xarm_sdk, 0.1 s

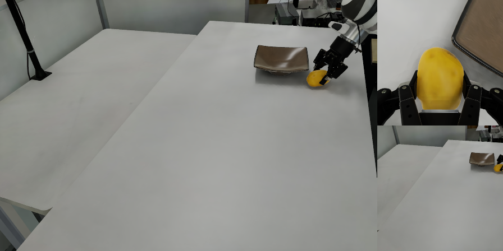R 447 -128 25, 38 37 -85, 70 -71 0, 61. Camera 309 986 655, 44 -64 -63, -86 -51 -7
arm.set_servo_cartesian([446.6, -127.6, 25.3, 179.9, -32.1, 44.5])
arm.set_gripper_position(577)

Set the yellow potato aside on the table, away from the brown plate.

arm.set_servo_cartesian([444.5, -127.3, 25.2, 179.9, -32.1, 44.5])
arm.set_gripper_position(194)
